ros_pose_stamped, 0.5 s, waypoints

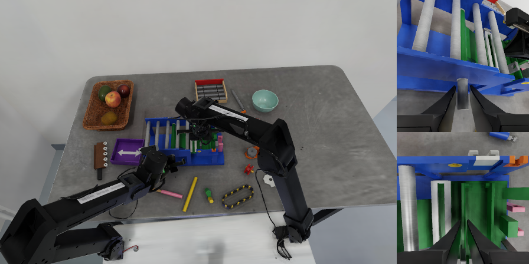R 363 -16 96, 26 -2 -97, -6 -100 0, 8. L 274 102 104, 71 -33 -63, -6 -91 41, 16. Camera -134 23 865, 57 -4 -82, -8 -100 -1
right_pose: {position: {x: 0.3632, y: -0.0165, z: 0.0964}, orientation: {x: 0.991, y: -0.029, z: 0.130, w: 0.006}}
right_gripper: {position: 0.0078}
left_pose: {position: {x: 0.2742, y: 0.1018, z: 0.1038}, orientation: {x: 0.900, y: 0.056, z: 0.381, w: 0.206}}
left_gripper: {position: 0.0157}

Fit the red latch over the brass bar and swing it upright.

right_pose: {position: {x: 0.3640, y: -0.0175, z: 0.0964}, orientation: {x: 0.991, y: -0.029, z: 0.129, w: 0.007}}
right_gripper: {position: 0.0198}
left_pose: {position: {x: 0.2751, y: 0.1016, z: 0.1062}, orientation: {x: 0.897, y: 0.059, z: 0.385, w: 0.210}}
left_gripper: {position: 0.0283}
